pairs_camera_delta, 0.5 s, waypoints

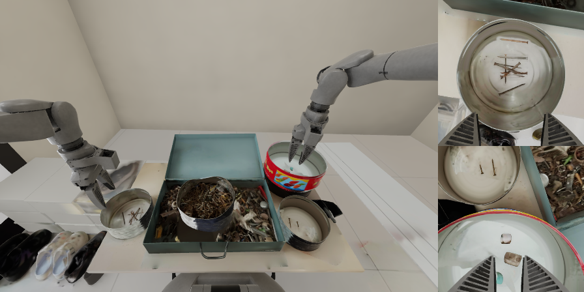R 332 60 696, -3 78 62, -94 -24 25, 32. L -424 191 609, -1 80 60, 17 59 -79, 78. Base. Camera 682, 0 -80 -60

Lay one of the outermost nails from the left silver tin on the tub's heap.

R: position x=+2 y=-9 z=-7 rotation rx=+0.2 ry=-0.1 rz=-0.2 grip=+1 | L: position x=+18 y=+10 z=+6 rotation rx=-0.4 ry=+1.8 rz=-0.6 grip=+1 | base forward=+0 left=+0 turn_left=+0.0
